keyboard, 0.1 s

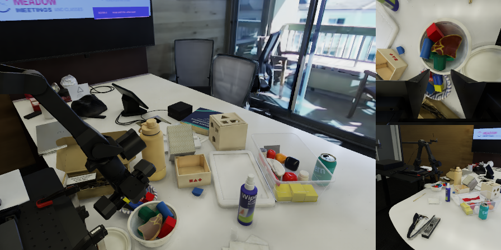R -156 519 506, 30 94 16, -63 32 -71, 44. Camera 638, 0 46 89, 100 1 0

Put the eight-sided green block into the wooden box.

> d2 f6 w1
